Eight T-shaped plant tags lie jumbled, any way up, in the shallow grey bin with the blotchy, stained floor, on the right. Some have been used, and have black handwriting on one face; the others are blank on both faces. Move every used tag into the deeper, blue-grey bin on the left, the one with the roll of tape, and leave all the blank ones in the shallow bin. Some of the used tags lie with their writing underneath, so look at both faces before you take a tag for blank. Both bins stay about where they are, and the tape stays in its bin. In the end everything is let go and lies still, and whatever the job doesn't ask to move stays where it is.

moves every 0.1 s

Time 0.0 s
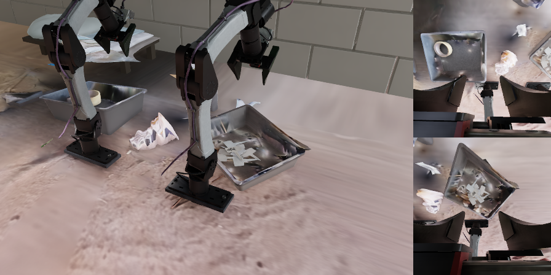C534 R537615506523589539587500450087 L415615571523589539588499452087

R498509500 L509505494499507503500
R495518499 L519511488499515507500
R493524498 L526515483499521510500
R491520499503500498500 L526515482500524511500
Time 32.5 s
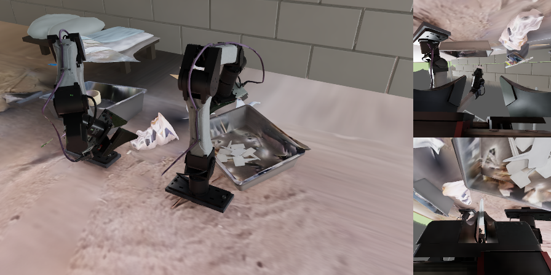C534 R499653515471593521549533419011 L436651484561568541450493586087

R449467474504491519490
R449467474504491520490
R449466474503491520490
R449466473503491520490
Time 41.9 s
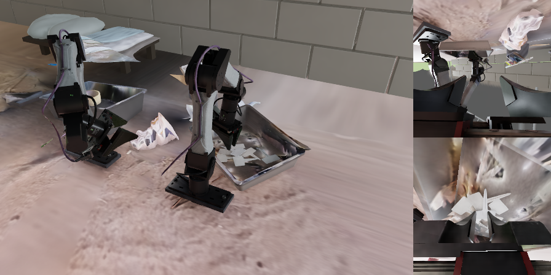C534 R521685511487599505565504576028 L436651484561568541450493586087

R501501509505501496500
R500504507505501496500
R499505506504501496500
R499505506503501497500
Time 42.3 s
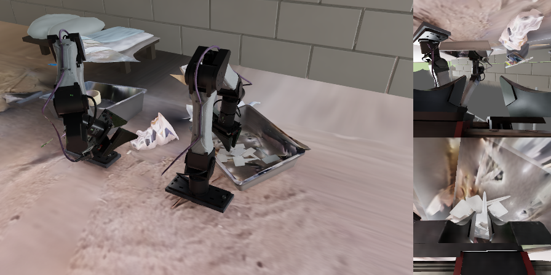C534 R521688511488599507565502576028 L436651484561568541450493586087

R499505507503501497500
R500506506503501497500
R499507504502500497500
R499505504
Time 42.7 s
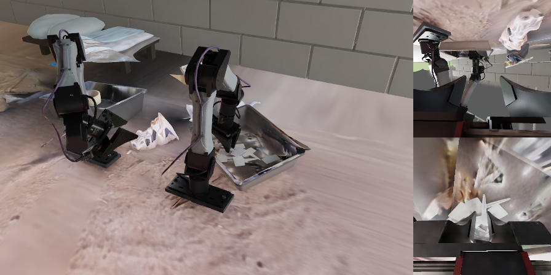C534 R521689512489599509564501576028 L436651484561568541450493586087

R500502504501501497500
R501500504501501497500
R501500503
R500500503
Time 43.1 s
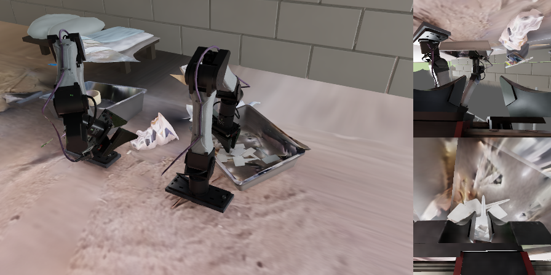C534 R521690513490599509564500577028 L436651484561568541450493586087

R500500502
hold
hold
hold
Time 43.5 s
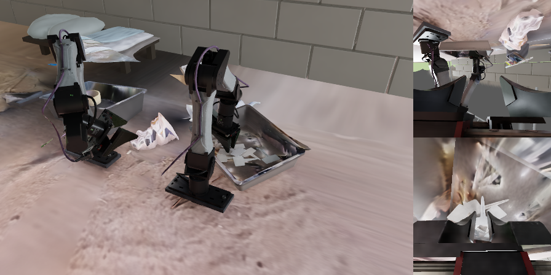C534 R521690513491599509565498576028 L436651484561568541450493586087

hold
hold
R499503500
R500506501
R500509501
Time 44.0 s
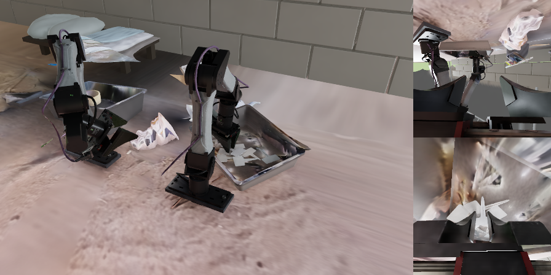C534 R521690513492599510565498576028 L436651484561568541450493586087

R500511501
R500511500500500501471
R499510499500500501471
R502510502501499500484
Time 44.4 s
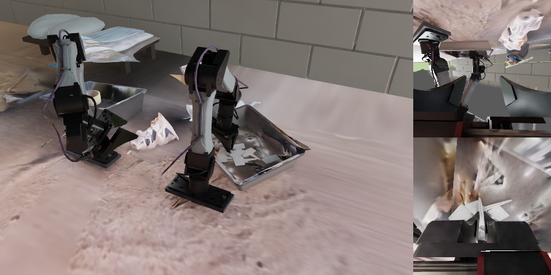C534 R520690512491599508566499575011 L436651484561568541450493586087

R502510502501499500489
R502510503501499500489
R502510503501499500490
R502488502
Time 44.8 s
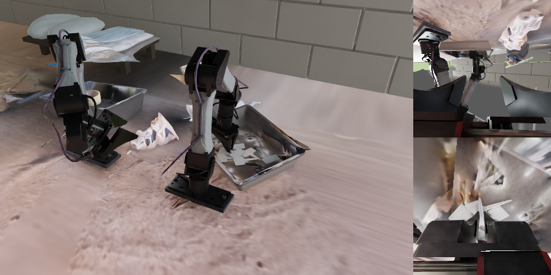C534 R520690512491599508566499575011 L436651484561568541450493586087

R501466502501499501490
R494446501501502505490
R487429500502504509490
R475433495502508515490
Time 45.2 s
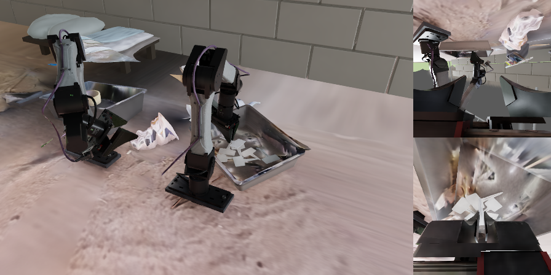C534 R520678515490599511567498574011 L436651484561568541450493586087

R463446486499510522490
R455459480496512526490
R453462481496513528490
R453460486498514527490
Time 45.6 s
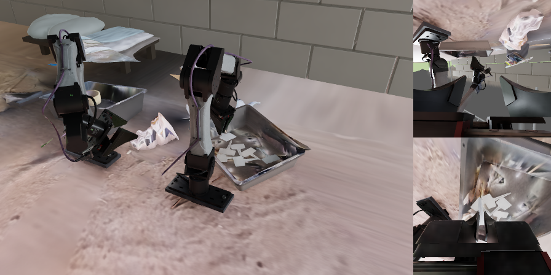C534 R510668511472596510573514567011 L436651484561568541450493586087

R454457488499515527490
R454456490498514527490
R455456490497514528490
R455456490497514528490
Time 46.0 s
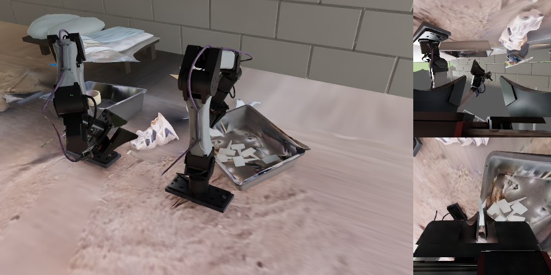C534 R499661508454588512576533556011 L436651484561568541450493586087

R454455489496514528490
R454454489496514528490
R454453490496514528490
R454452491495514528490
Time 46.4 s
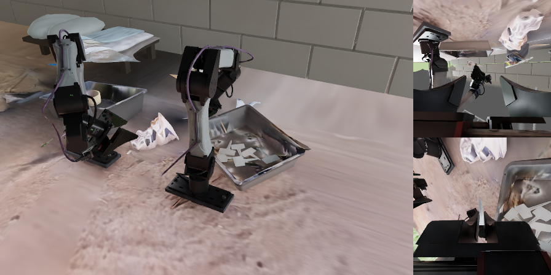C534 R489653505438577514574552543011 L436651484561568541450493586087

R454452490494513528490
R465461492496509522490
R476470494498506516490
R484478496499504511490
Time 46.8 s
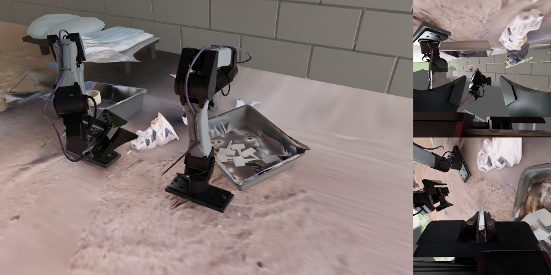C534 R481647504428568517569564535011 L436651484561568541450493586087

R488481497500503508490
R490483497501502507490
R490483497501501507490
R492485497502500506490
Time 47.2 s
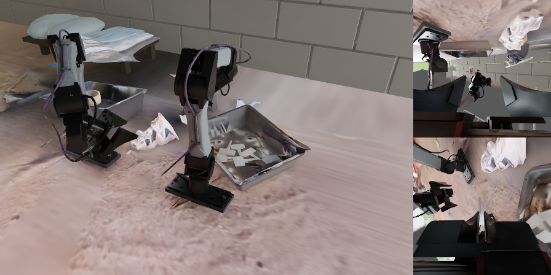C534 R479644503426565518566567533011 L436651484561568541450493586087

R495489499501500504490
R498493501
R500496502
hold
